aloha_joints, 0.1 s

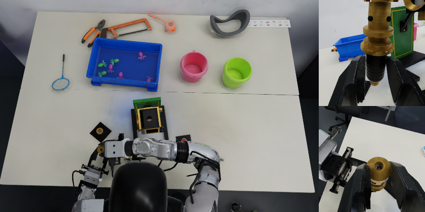R joints -68 -25 62 -20 43 37 9, 196 154 189, 2 91 -42, 97 9 23, 29. L joints 18 20 -7 12 -6 -56 -6, 208 166 114, 94 -28 17, -25 -95 -19, 25. Camera 24 -32 1079, 35 0 -94, 2 -100 1
[0.315, 0.353, -0.116, 0.210, -0.102, -0.976, -0.111, 0.30, -1.187, -0.431, 1.087, -0.352, 0.754, 0.639, 0.164, 0.35]

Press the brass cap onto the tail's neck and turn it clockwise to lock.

[0.315, 0.353, -0.116, 0.210, -0.102, -0.976, -0.112, 0.00, -1.176, -0.426, 1.103, -0.330, 0.733, 0.615, 0.173, 0.00]
